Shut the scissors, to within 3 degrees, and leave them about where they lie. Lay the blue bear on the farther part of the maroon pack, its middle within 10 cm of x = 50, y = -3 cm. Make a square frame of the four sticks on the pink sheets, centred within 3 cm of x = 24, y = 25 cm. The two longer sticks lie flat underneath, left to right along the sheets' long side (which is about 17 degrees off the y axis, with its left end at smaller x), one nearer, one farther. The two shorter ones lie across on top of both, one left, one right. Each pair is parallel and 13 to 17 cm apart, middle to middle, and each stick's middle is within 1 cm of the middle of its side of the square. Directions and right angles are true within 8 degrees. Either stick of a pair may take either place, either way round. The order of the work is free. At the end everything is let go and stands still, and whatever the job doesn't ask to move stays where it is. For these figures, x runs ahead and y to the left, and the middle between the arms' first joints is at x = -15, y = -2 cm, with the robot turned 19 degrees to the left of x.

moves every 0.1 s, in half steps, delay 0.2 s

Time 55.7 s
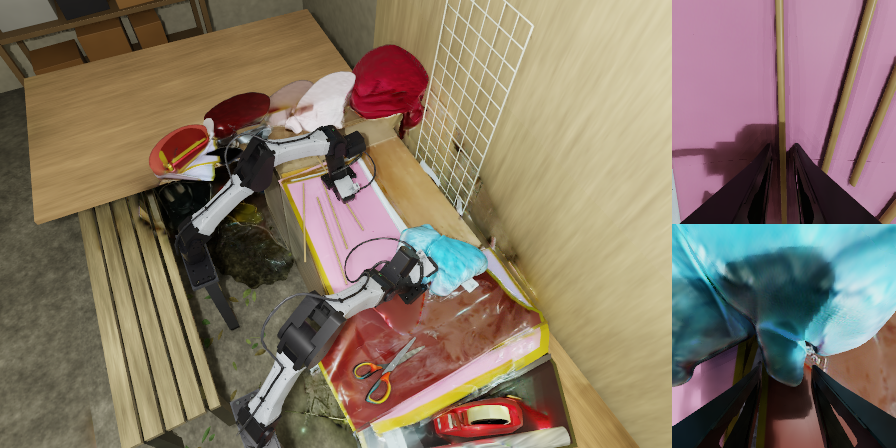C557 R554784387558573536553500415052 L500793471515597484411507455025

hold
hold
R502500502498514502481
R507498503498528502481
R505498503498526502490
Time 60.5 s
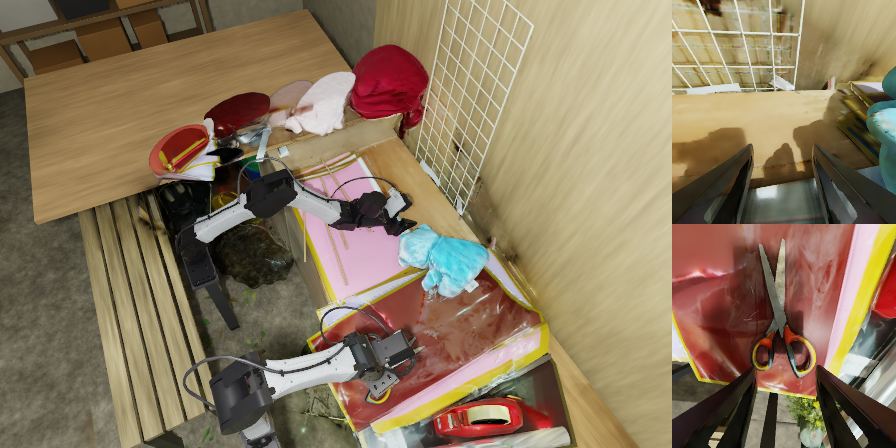C557 R521775321522596514555500417061 L555788449588537531535495406063

R491496496 L513450503502500489500
R496496499 L511454504502500489500
L507462503503502493500
L504470501503502493500
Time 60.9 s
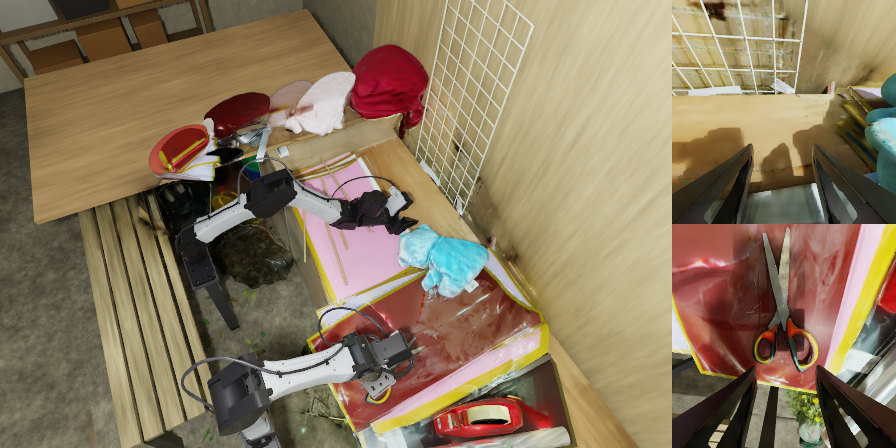C557 R519775321519597514557501418061 L556786450588535531536493407063

R504498501 L504472501
R504498501 L504472501
R504498501 L504472501
R504498501 L504472501
L502474502
L502476502
L502482502
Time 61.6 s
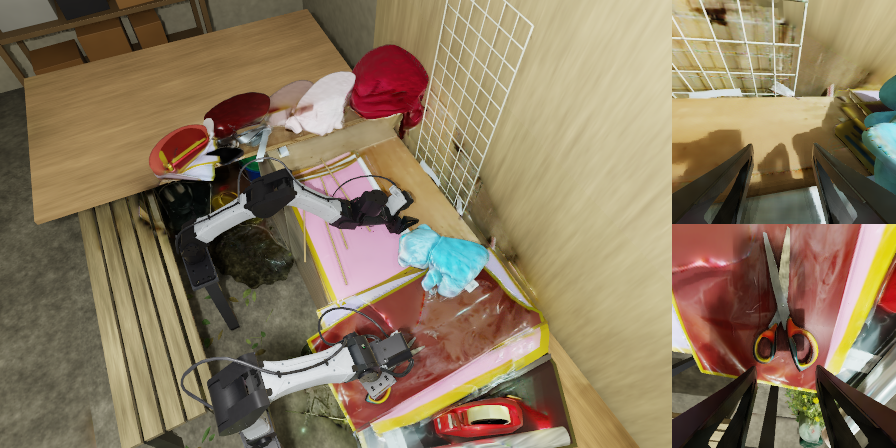C557 R519775320519597514557501418061 L556785450588534532536493407063

L500492500
L500504498
L500510498
L498510498
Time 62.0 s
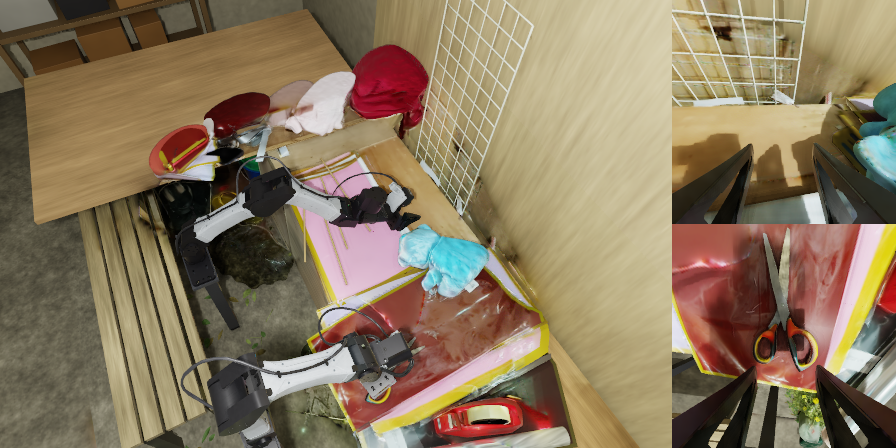C557 R519775321519597514557501418061 L557781450589531532536493407063

L498510498
L498508498
L498508498
L498510498
L498508498
L498508498
R498518500495504505506 L503508493498500502535
R496536499492504512506 L506508489498500502535
R494572499485508524500 L514508479498500502518
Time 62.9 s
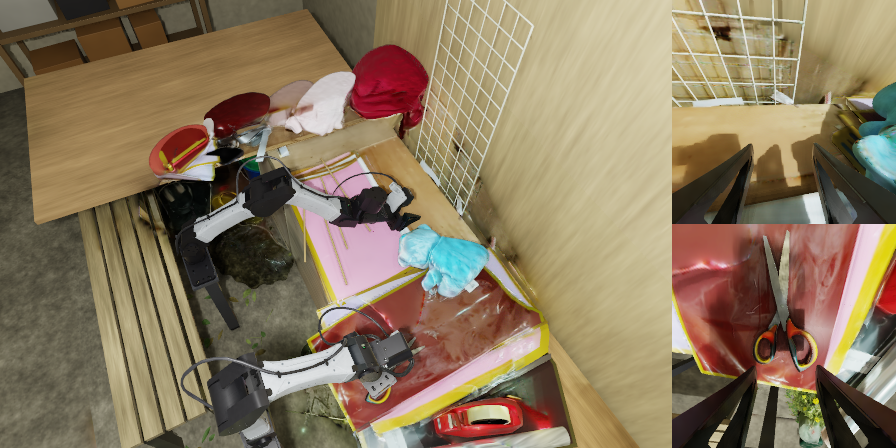C557 R519775321519597515557501418062 L557781450590531532535493407071

R491600498478510531500 L520508467
R491596498480508529500 L528508459
R495580497482504522500 L530522451
R502548498488504511500 L529540447498500509500
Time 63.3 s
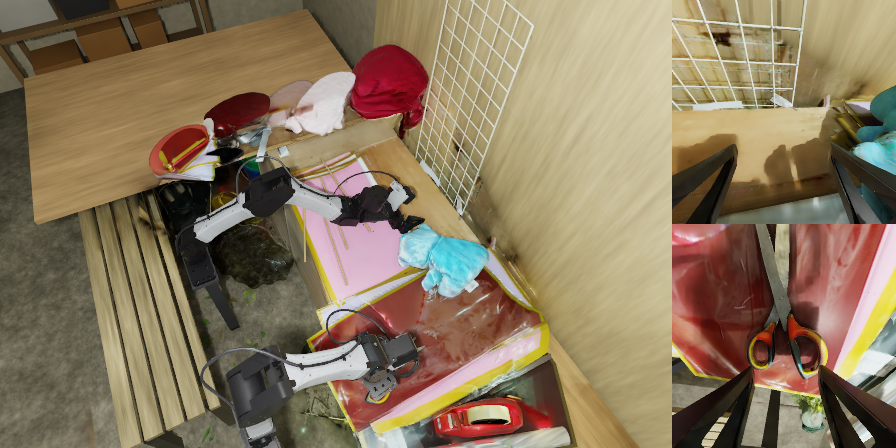C557 R518785321507599508554503416067 L558778450590530532535493407097

R506534501491502506500 L527558443496502511500
R502520502492502502500 L518568451497500513500
R500514500494500501500 L515570456495500513500
R498510500 L508570461495500513500
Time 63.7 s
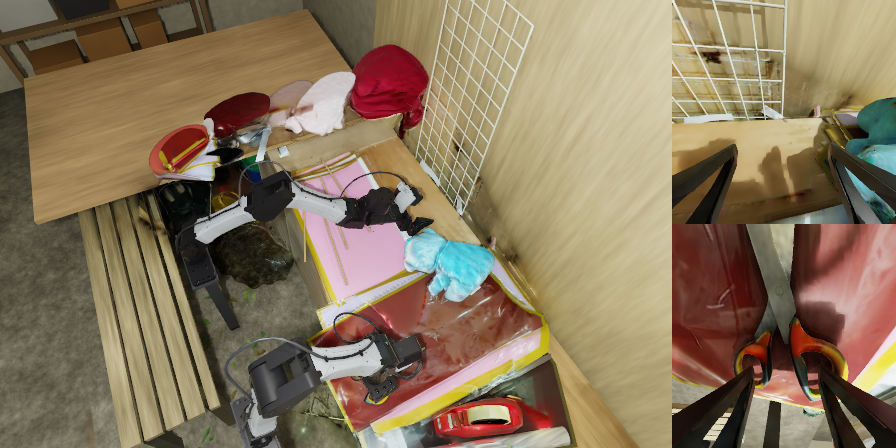C557 R518793320499600503553503415067 L563773445591526531534493406097

R500510498 L505570464495502513500
R500510498 L501570467495502513500
R500510498 L502568469495502513500
R498508498 L502568469495502513500
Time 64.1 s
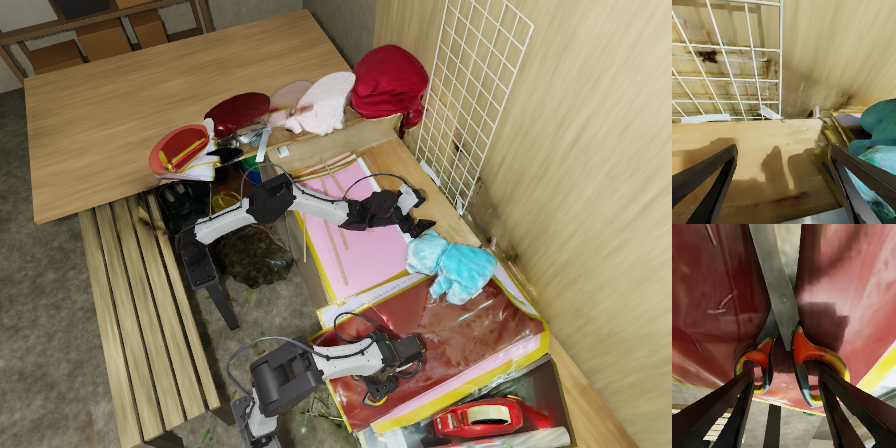C557 R518794320499600503553503415067 L564773444591527532535493407097

R498506500 L502568469497502513500
L500566469497504513500
L498558472499504513500
L498534482498504509500
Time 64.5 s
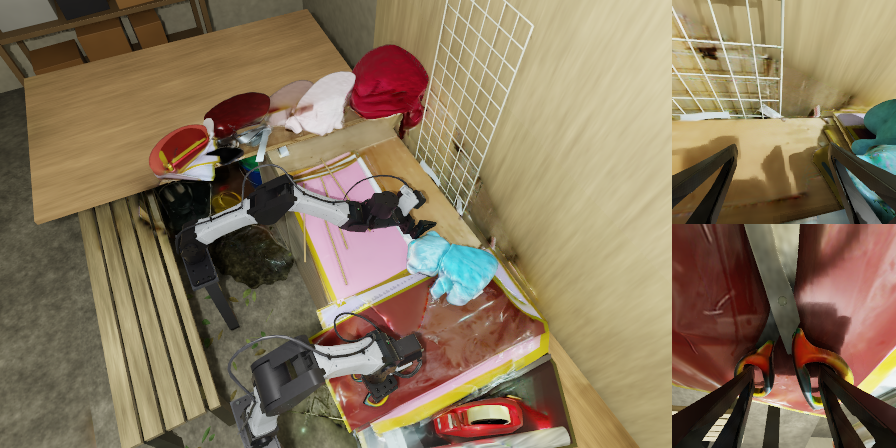C557 R518794320499600501553501415067 L565776443590528533536493407097

L500498508
L500482520
L500478520501498494500
L501476516501498494500
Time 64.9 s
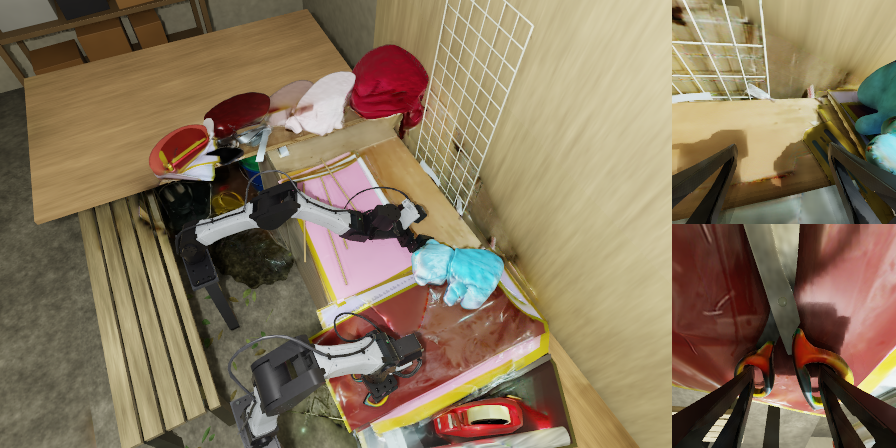C557 R518794320499600501553501415067 L564785436589535529533494406097

L501476514501498494500
L501476514501498494500
L503476512501498494500
L502478508501498494500
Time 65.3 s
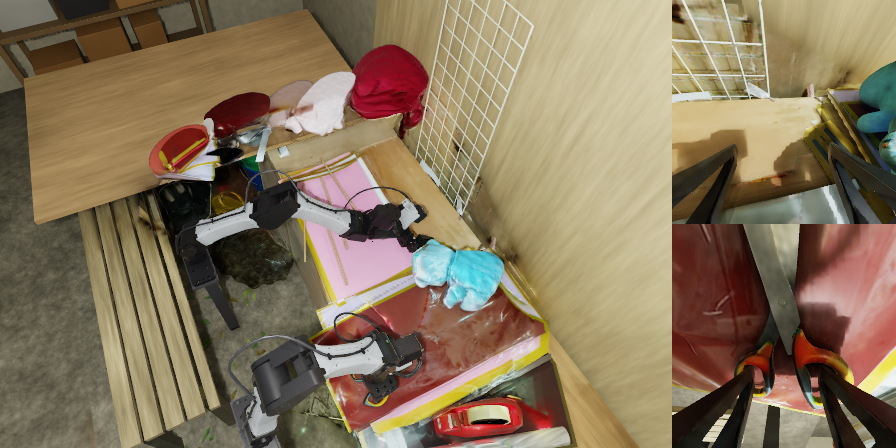C557 R518795320499600501553501415067 L564785437589535529533494406097

L502480502
L502482500
L502486498
L500488498
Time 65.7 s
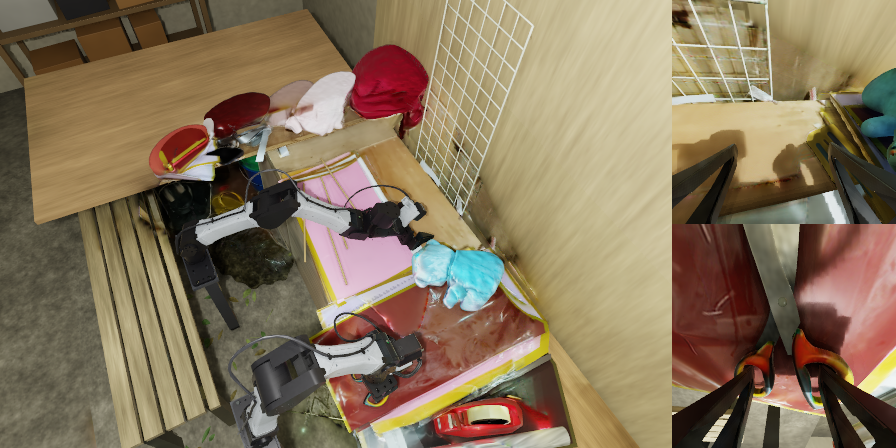C557 R518795320499600501553501415067 L565784438589534530534493406097

L500488498
L500490498
L500490498
L500494498
hold
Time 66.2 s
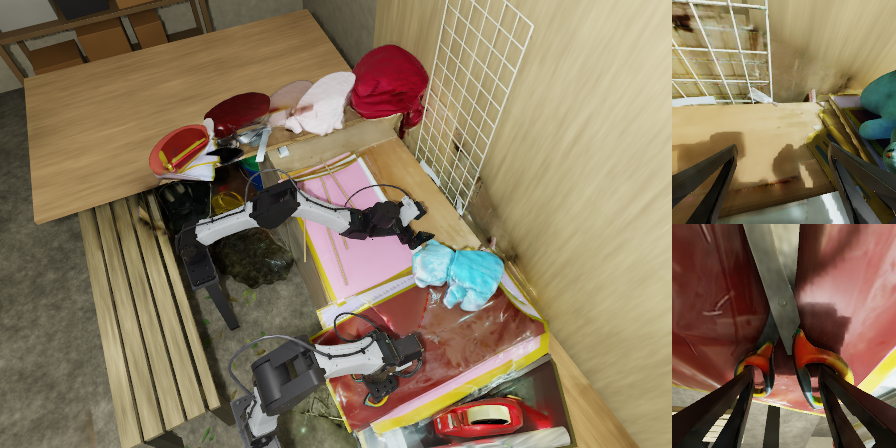C557 R518795320499600501553501415067 L565783438590533530534493406097

L500504498
L500506498
L500506498
L500506498
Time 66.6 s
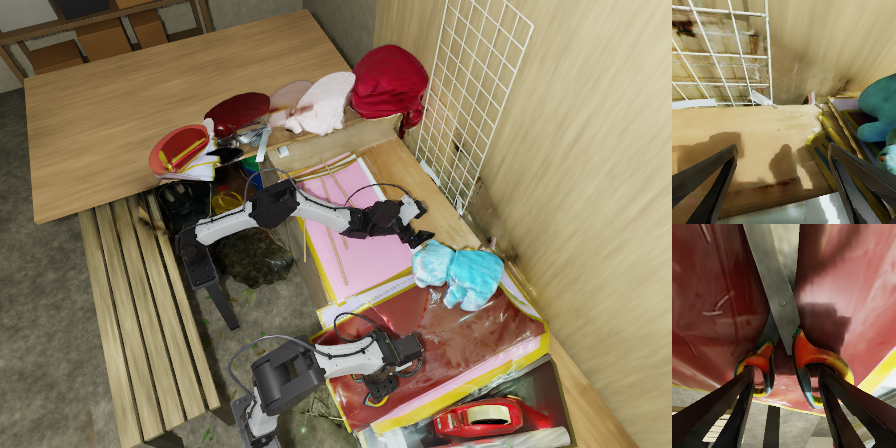C557 R518795320499600501553501415067 L565781438590532530534493406097

L500506498
L500506498
L500506498
L500506498
R500500498498500500460 L505506493500502502500
R500500498498500500460 L512506487500506502500
R500498498500496500460 L522506477500510502500
R500498498500492500473 L532504469500514502500
R500498498500488500478 L543512460500518502500
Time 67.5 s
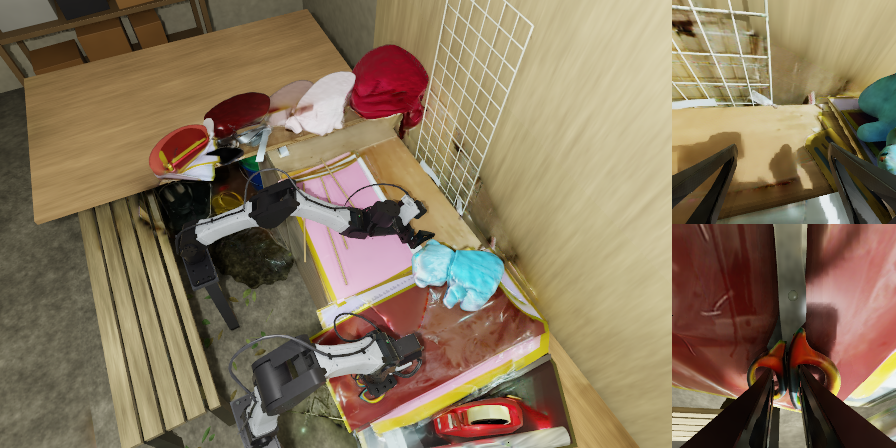C557 R518795320499600500553501415026 L565781438590532530533493406097

R500498498500482500479 L542538448501520506500
R500498498500480500479 L537568443501520514500
R500498498500478500490 L532580440502518518500
R500498498500480500490 L525582444502516518500
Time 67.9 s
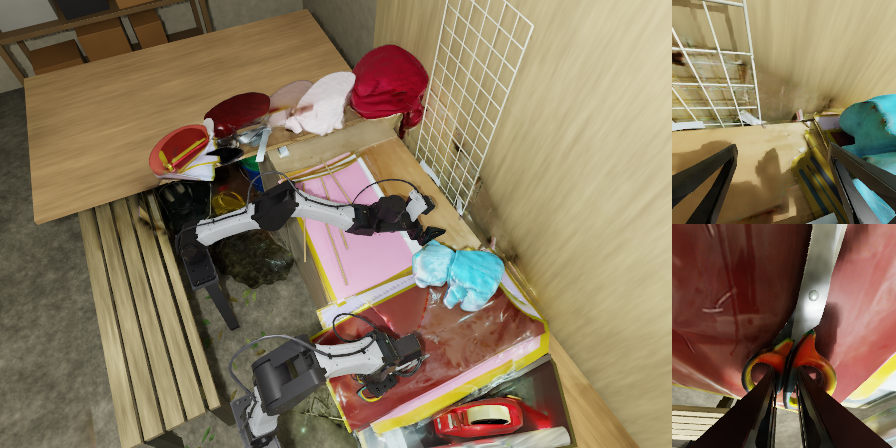C557 R518795320499600500556501417023 L571772435593525525528490405097

R500498500500484500490 L517584447502514520500
R502496500500490500490 L508586459502512520500
R502498500500494500490 L502586471502508520500
L498586480502506520500
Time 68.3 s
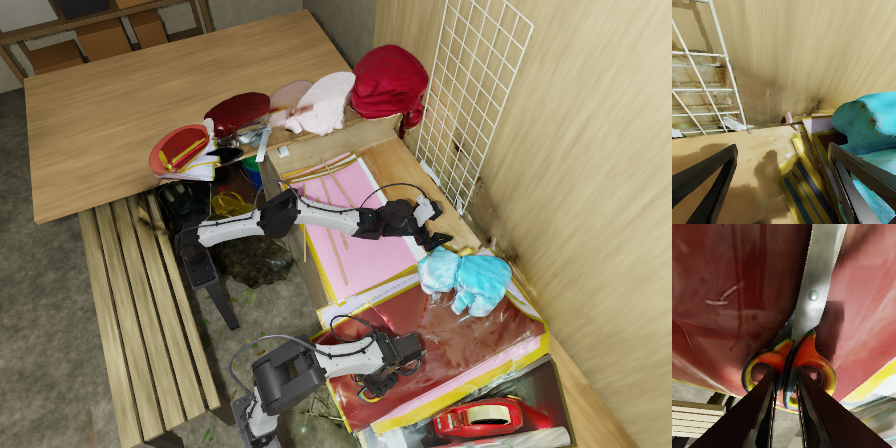C557 R518795320499600500563501422023 L577771429595524519522490403097

L498584482502506518500
L498584482504506518500
L498582482504506518500
L496580482504506518500
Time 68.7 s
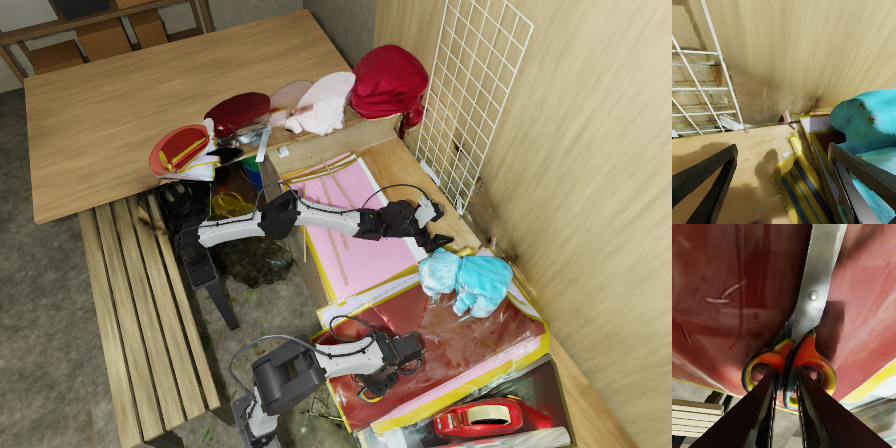C557 R518795320499600500564501424023 L577772428595525519522490403097

L495570485501506516500
L495544487500504510500
L499508496
L502472510501498494500
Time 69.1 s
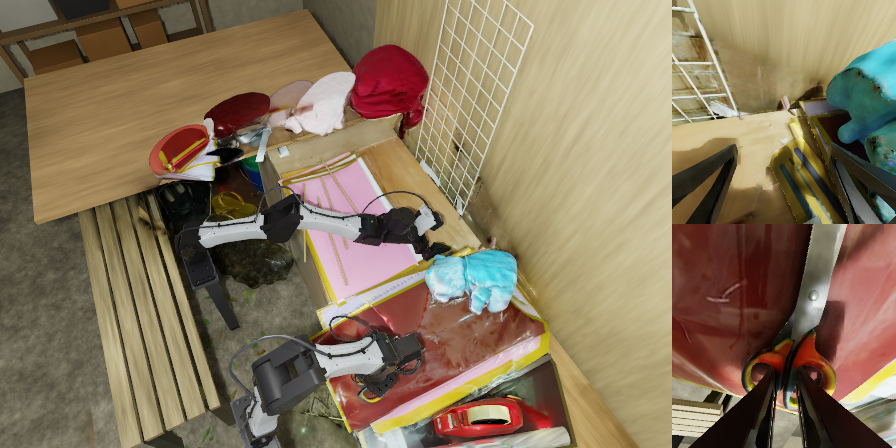C557 R518795320499600500565501424023 L576783426593533516520493402097

L504458520500496490500
L505460515500496490500
L505460513500496490500
L505460513500496490500
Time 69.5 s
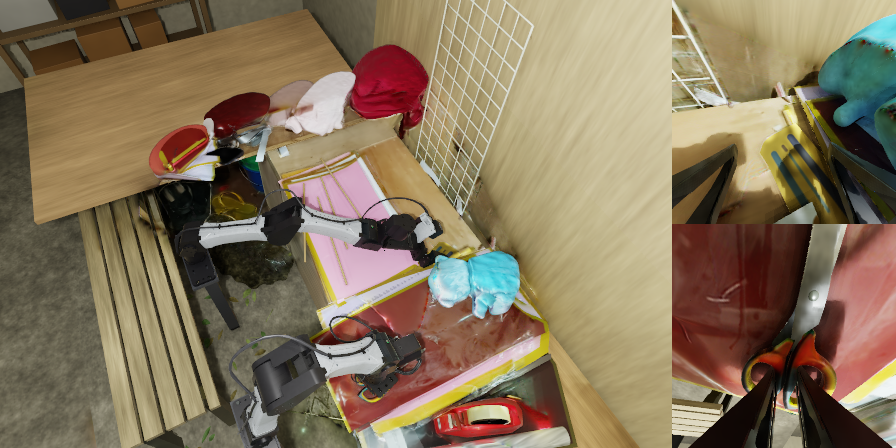C557 R518795320499600499565501424023 L576787423592537514518494402097

L504464511498496492500
L502468510499498494500
L502470510499498494500
L502472508
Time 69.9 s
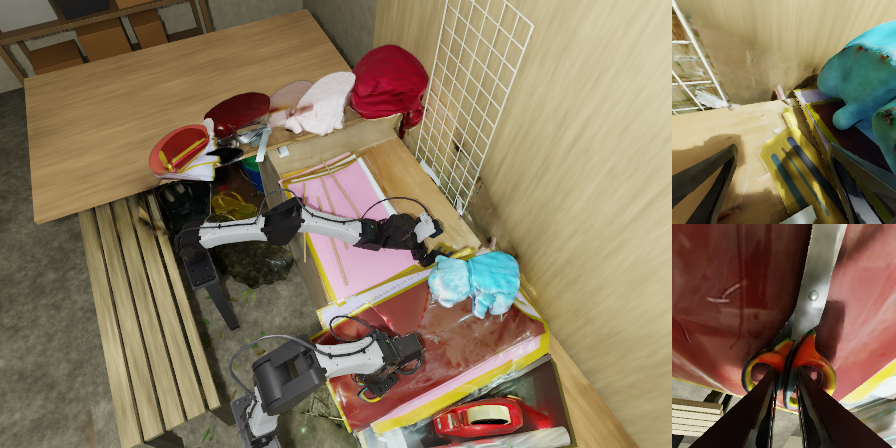C557 R518795320498600499565501424023 L576786423593535514518494402097

L503480503
L500494500
L500506498
L499508496
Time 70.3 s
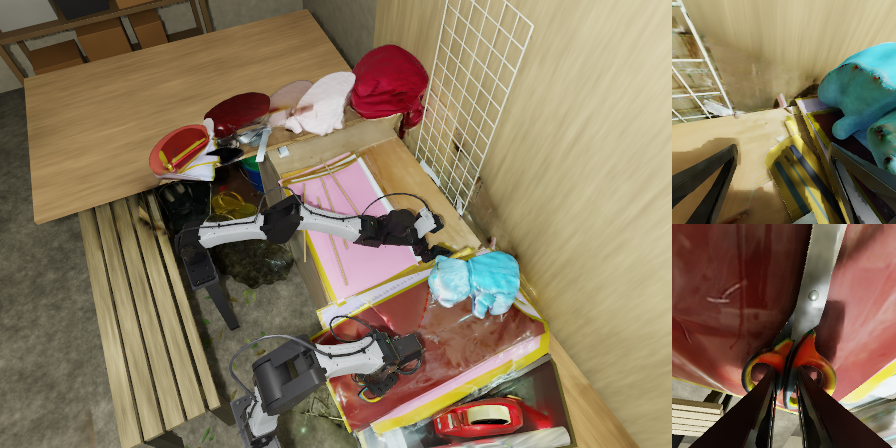C557 R518795320498600499565501424023 L577782424593532515518493402097

L500508498
L499508496
L500508498
L500508498
L500508498
L500508498
L500508498
R500498500502498500514 L500508498500500502460
R500498500502498500510 L500508498500500502460
R500498502502500500509 L500506498500500502465
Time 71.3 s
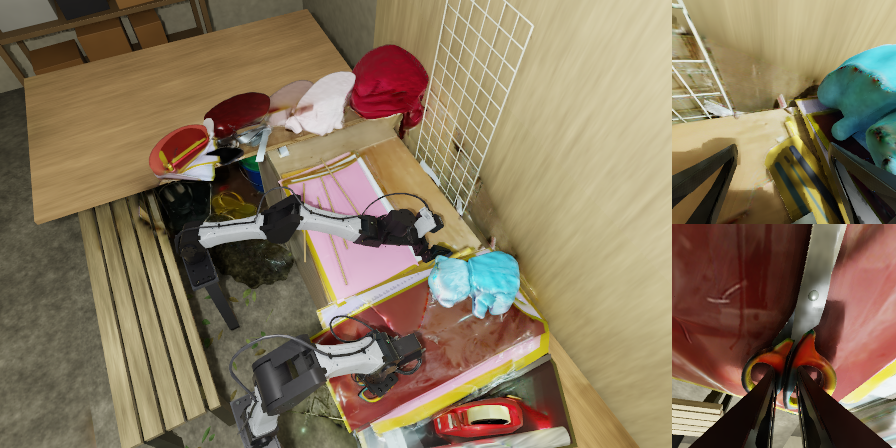C557 R518795320499600499565501424023 L577782424594532515518493402097

L500506498500500502486
L500506498500500500492
hold
hold
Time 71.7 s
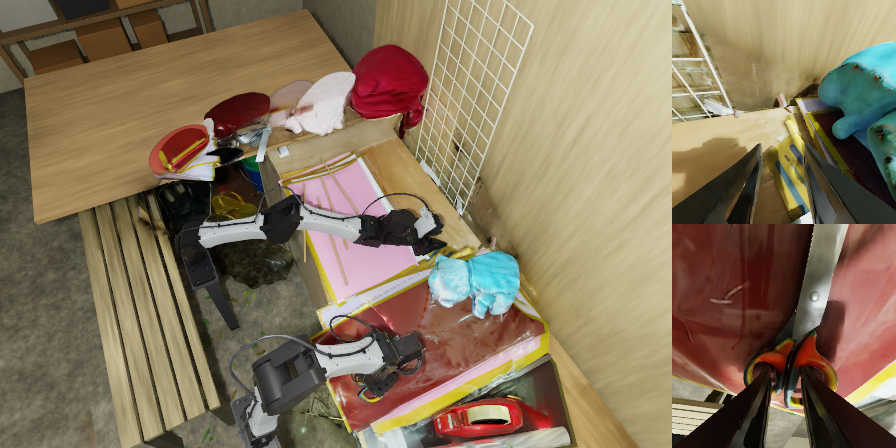C557 R518795320498600500565501424033 L576782424593533515518493402045

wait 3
R500484500 L501502494500506498500
R500468500 L499500486500512498500
R500434500 L496500472499524496500
R498402498 L496498460499534494500
R519382512508500490500 L497478456500542490500
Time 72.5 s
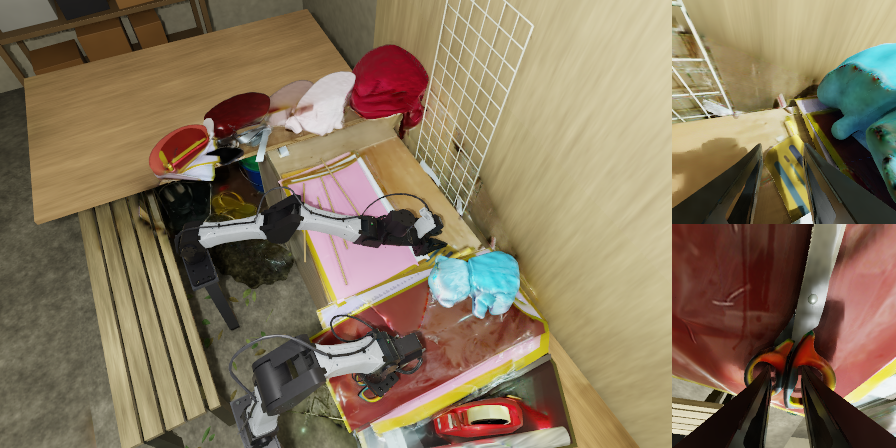C557 R518794321498600500565501424033 L577782424594532515518493402044

R538380527519500482500 L501448455500546482500
R576422549532500469500 L505430464502542479500
R604462568544502458500 L504428471502536481500
R632496582554502448500 L502436481503526483500
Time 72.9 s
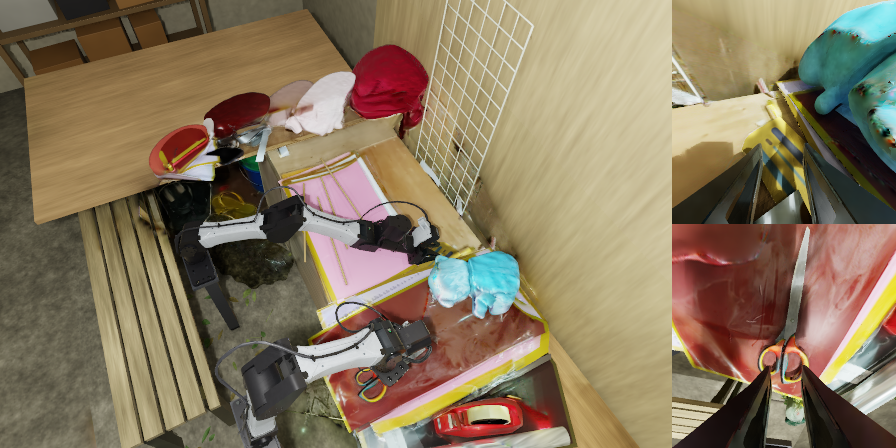C557 R526776325509599508565500424033 L575790417594534497501490400044

R653508594561502440500 L501444487503518487500
R665518602564504435500 L501448494504512489500
R674520608565504433500 L502452498502508491500
R673514612565504433500 L500454500502506491500
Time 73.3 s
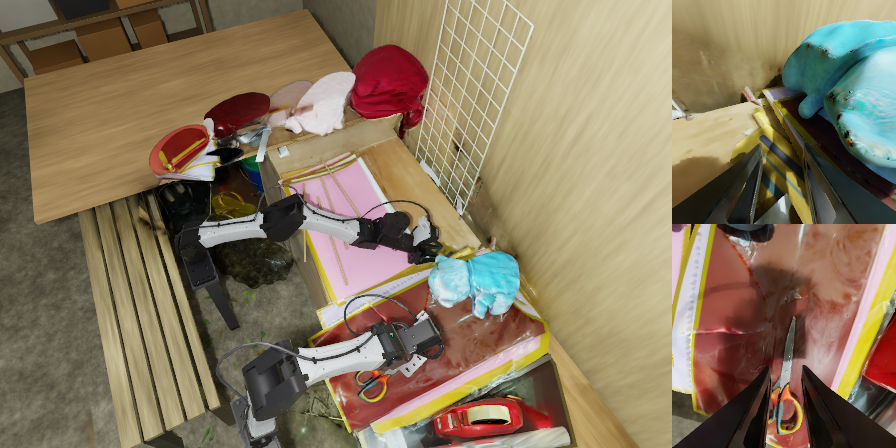C557 R543774336532590531566503424033 L575787414595529488490490401044

R671504613567506432500 L500454502503506493500
R649498605561506440500 L501458504503504493500
R629488595554506446500 L501468504503504495500
R601468581543504454500 L500488502
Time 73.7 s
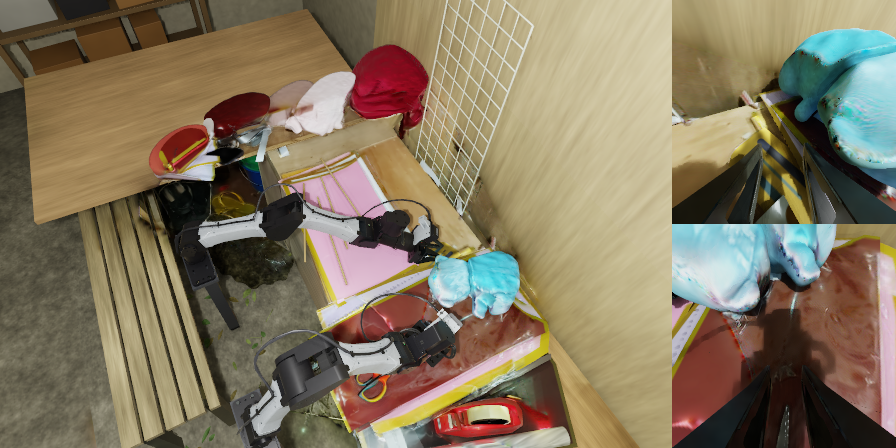C557 R563782348551570549565506424033 L575785414595528486488490401044

R578458567536502460500 L500506500
R550456542527502472500 L500516498
R532468524518502480500 L500516498
R517480515512502489500 L500514498
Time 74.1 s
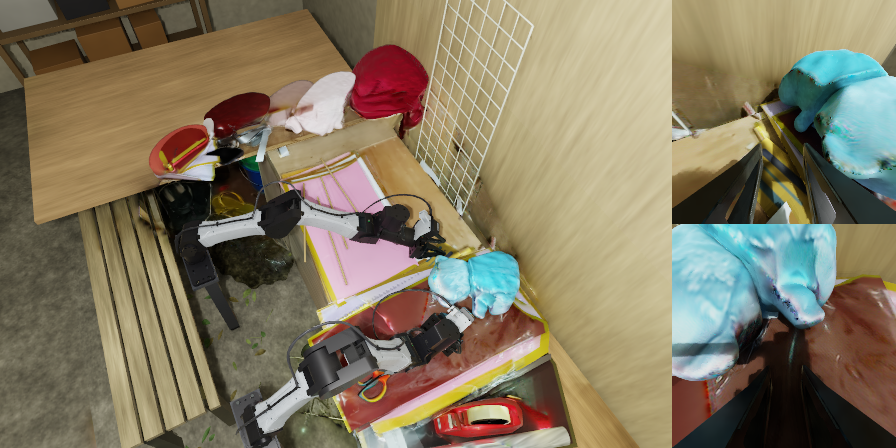C557 R579786360564548560565508424033 L575779415596525484486492401044

R511488512509502492500 L500514498
R508496510507502494500 L500514498
R508498509507500494500 L500514500
R506500507505500497500 L500512498
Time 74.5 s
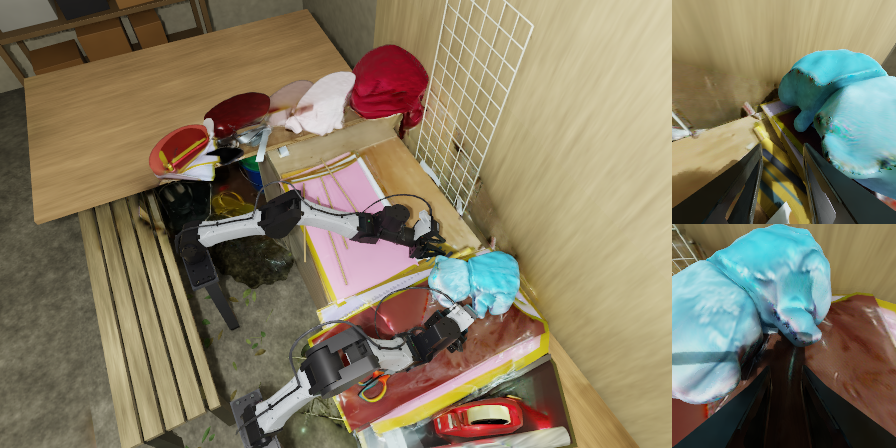C557 R581783361567542562565508424033 L575779415596525484486492401044

R505500505 L500512500
R503496503 L500510500
R502494502 L500508500
L500508500
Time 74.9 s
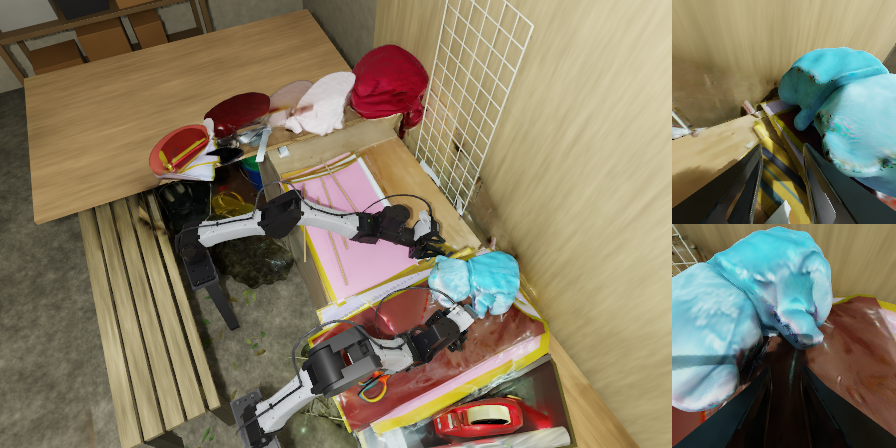C557 R582783362567540562565509424033 L575780415595526484486492401044

L500508500
L500508500
L500508500
L500508500
L500508500
L500510500
L500508500
L500506500
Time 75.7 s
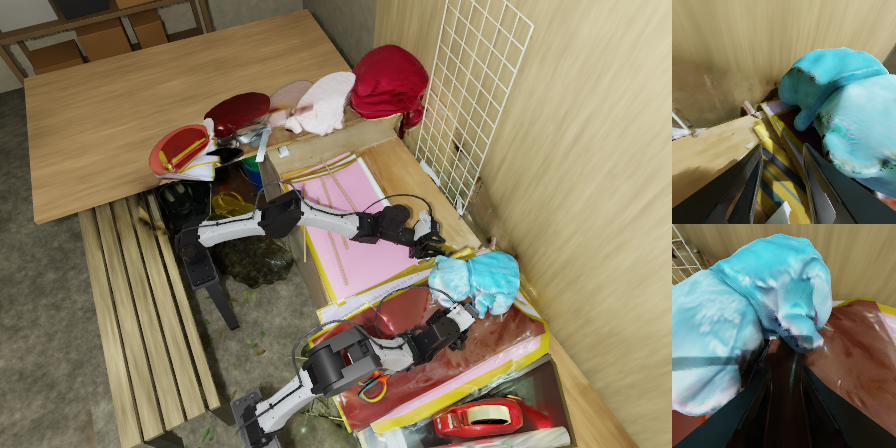C557 R582782363568539563565509425033 L575780415595526484486492401044

hold
hold
hold
hold
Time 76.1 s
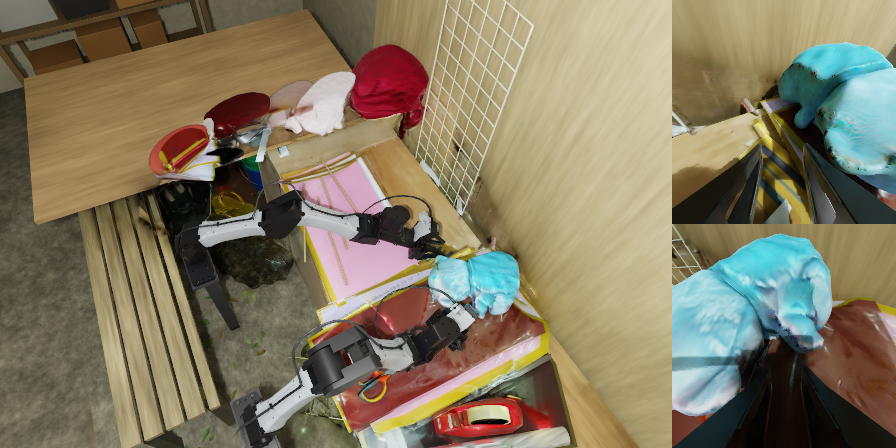C557 R582782363567539563565509425033 L575781415595526484486492401044

hold
R495502505 L501498487
R492502512 L501498477
R489502517 L502498471
R488502519 L503500467
R492502512 L502500471
R497502503 L502500479
R498502498 L497504484498498500500
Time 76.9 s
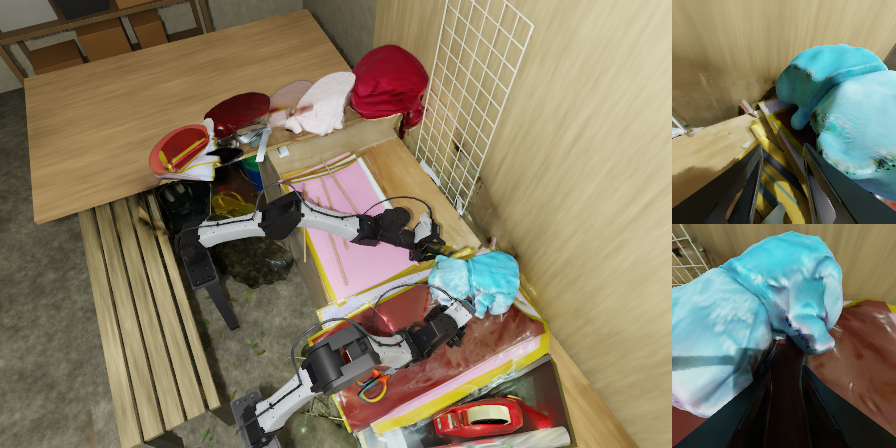C557 R581783365566539564566509426033 L576780413595526485486493401044

R495502497 L494504481
R492502491500498500500 L484504475498496500500
R489502486500494500500 L475504471498494500500
R483502479500490500500 L465492460498490498500
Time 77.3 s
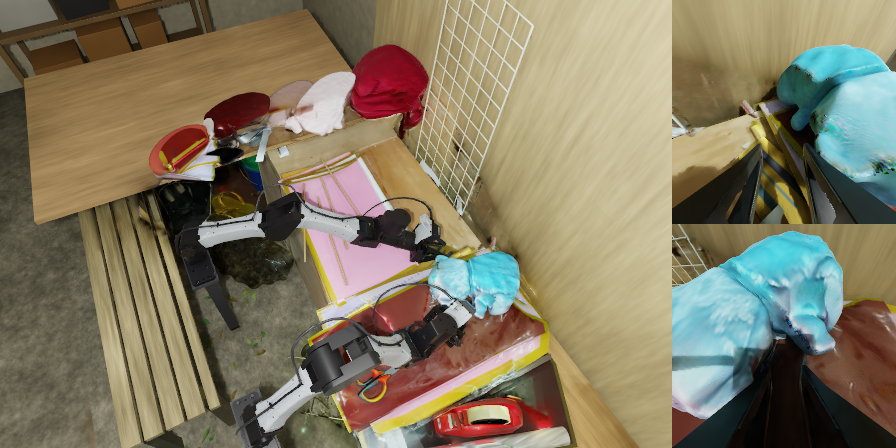C557 R581783365567539563566509425033 L576781413596526487489493401044

R478498476500486500500 L466450458498488490500
R479490470500484498500 L466426464497484486500
R479480470501482496500 L465424471497480484500
R478470474501480494500 L464426477497478486500
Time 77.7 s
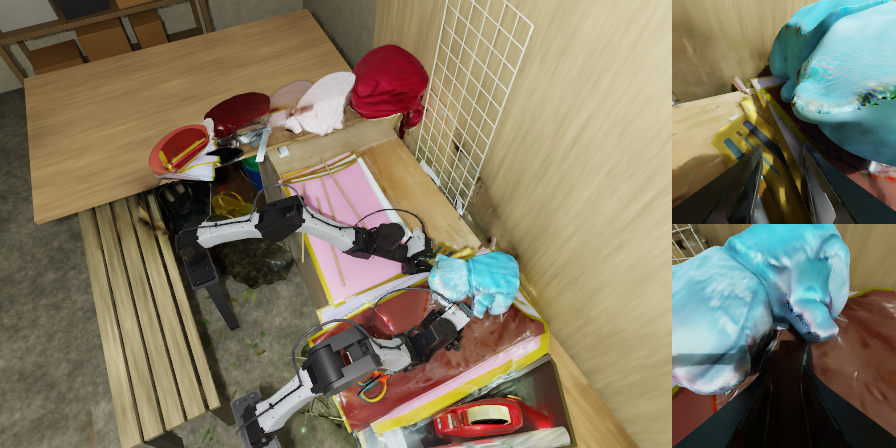C557 R578786363562541566569511428033 L569790407594532490492493401044

R477464476502480491500 L465428479497478484500
R478462482502482491500 L470428482497480484500
R478466484502482491500 L472430485497480484500
R481470488501486494500 L480432492497484484500
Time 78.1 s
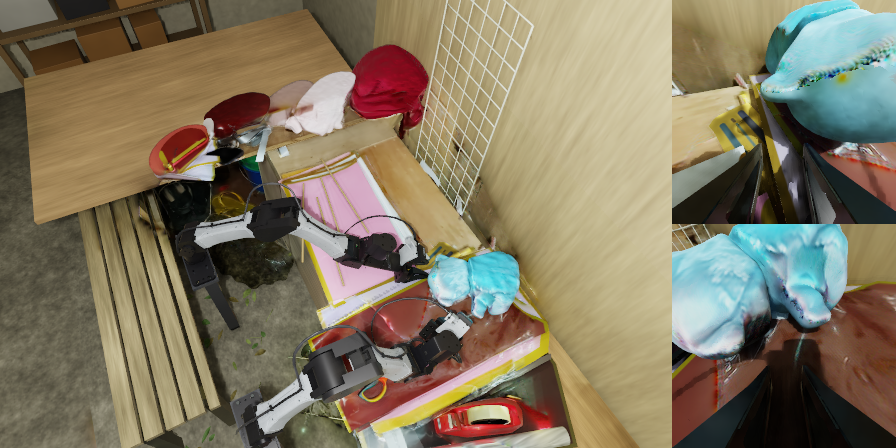C557 R576787359557541571574512434033 L563789401595532497499493400044

R483472489501488494500 L485434497497486486500
R488472492501492496500 L492434502497490486500
R491472494501496496500 L495436503497492488500
R493474495 L497438503497496488500
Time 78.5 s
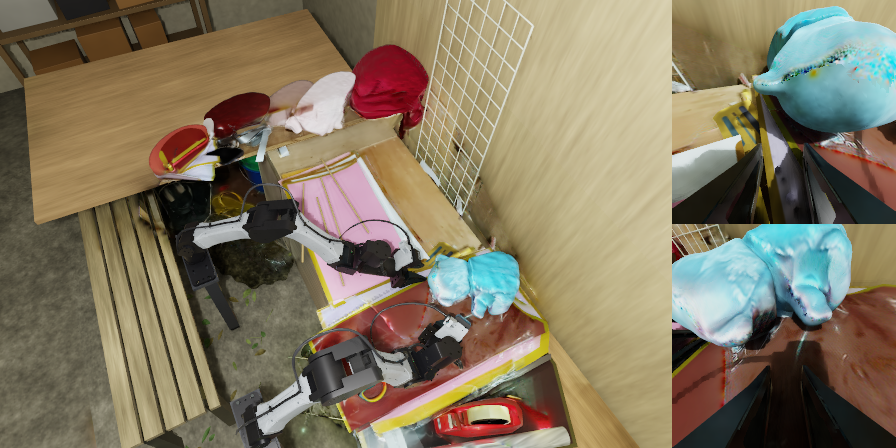C557 R574786358553540575578511439033 L560789399595531503505494400044

R495474495 L496442501497496488500
R494474493 L496444499497498488500
R497476495 L496444499498498490500
R499484496 L500446498498498490500
